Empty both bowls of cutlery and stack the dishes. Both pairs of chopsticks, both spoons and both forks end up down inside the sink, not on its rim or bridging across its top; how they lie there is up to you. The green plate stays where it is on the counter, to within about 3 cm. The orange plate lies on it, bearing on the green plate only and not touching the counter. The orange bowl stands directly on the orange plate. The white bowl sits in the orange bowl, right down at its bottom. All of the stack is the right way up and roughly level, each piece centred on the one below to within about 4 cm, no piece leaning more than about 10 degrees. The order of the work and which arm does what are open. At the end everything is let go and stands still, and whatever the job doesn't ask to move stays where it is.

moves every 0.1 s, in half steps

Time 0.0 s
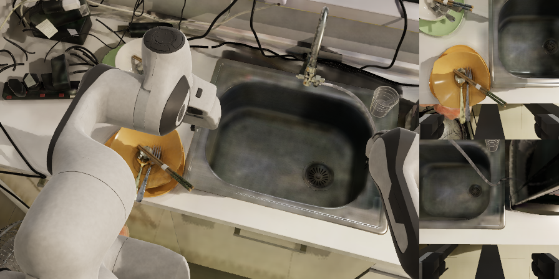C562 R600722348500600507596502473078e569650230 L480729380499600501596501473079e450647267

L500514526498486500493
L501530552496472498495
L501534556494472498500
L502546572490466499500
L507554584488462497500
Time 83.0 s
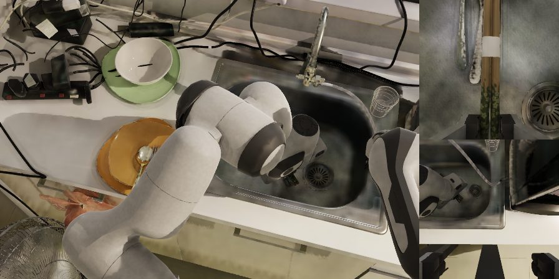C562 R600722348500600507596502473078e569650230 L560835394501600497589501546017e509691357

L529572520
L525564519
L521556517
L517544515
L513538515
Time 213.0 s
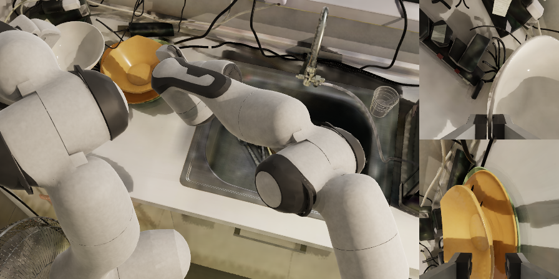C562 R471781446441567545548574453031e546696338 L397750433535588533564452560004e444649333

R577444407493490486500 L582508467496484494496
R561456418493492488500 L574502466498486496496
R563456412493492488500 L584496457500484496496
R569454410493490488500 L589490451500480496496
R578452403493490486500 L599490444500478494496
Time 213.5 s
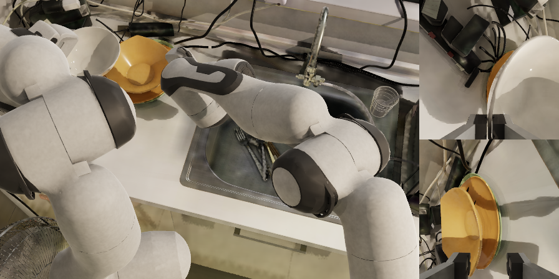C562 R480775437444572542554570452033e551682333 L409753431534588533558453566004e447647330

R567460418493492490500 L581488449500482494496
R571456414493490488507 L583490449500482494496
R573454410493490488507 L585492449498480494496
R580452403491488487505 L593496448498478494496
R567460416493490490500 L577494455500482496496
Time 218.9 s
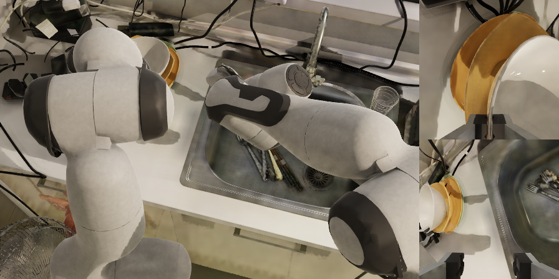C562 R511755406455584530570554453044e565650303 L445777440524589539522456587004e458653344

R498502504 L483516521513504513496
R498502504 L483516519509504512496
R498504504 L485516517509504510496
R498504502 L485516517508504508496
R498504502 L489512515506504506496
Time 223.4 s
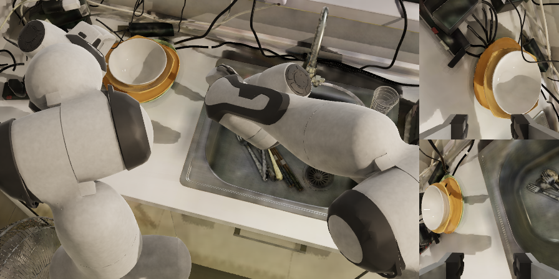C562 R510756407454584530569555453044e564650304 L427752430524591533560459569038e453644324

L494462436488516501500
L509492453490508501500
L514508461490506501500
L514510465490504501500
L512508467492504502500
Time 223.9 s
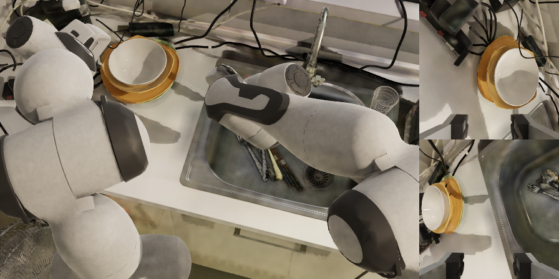C562 R510756407455584530569555453044e564650304 L426749427526591531562460568038e452642319

L510506469492504502500
L510506469492504502500
L510504469492504502500
L510504469492504502500
L510504469492504502500
L510504469492504502500
L510504469492504502500
L510502473494502500500
L509496479
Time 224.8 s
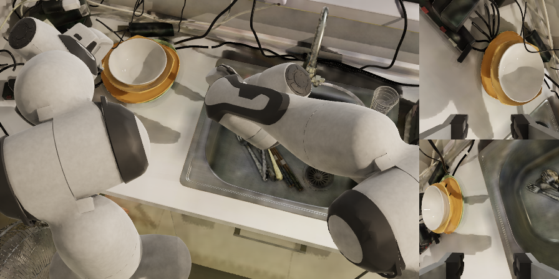C562 R510756407455584530569555453044e564650304 L427750425525593528564462567038e452642318

L505494486
L501492490
L500494492
L500494494
L500496494
L500496494
L500496494
L500496496
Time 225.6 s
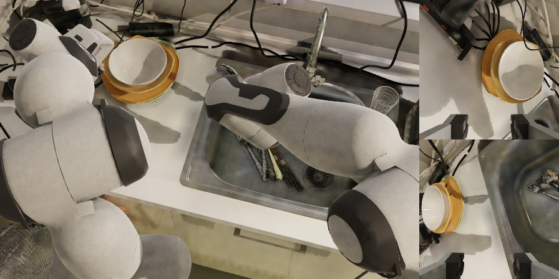C562 R510756407455584530569555453044e564650304 L427750424526593528564462567038e452642317

L500496496
L500496496
L500496496
L500496496
L500496496
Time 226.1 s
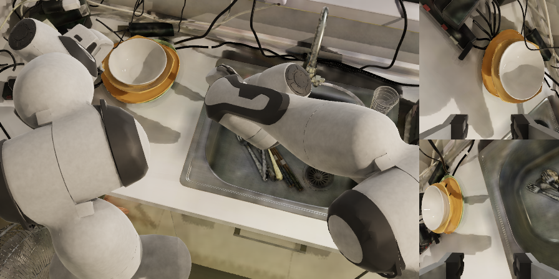C562 R510756407455584530569555453044e564650304 L427750424526593527563462568038e452642317

L500496498
hold
hold
hold
hold
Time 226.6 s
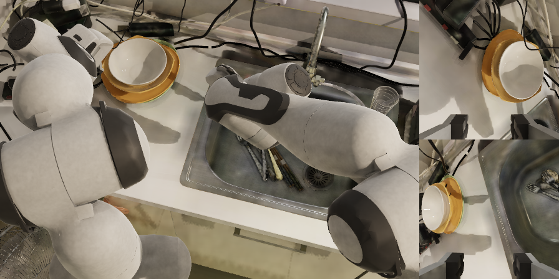C562 R510756407455584530569555453044e564650304 L427749423526593528563462568038e452642316

hold
hold
hold
hold
hold
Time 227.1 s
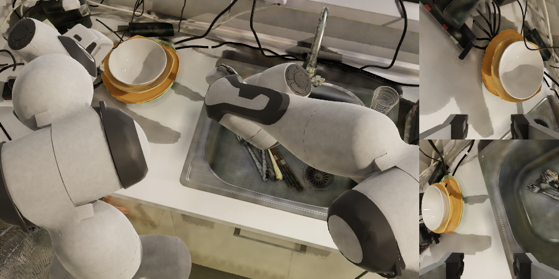C562 R510756407455584530569555453044e564650304 L427749423526593528563462568038e452642316

hold
hold
hold
hold
hold
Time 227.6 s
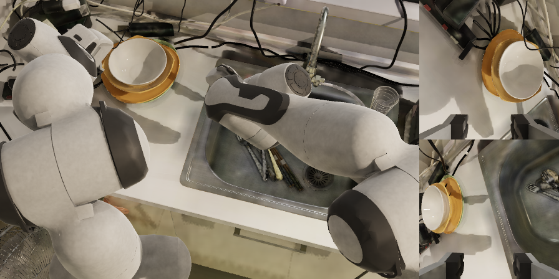C562 R510756407455584530569555453044e564650304 L427749423526593528563462568038e452642316

done
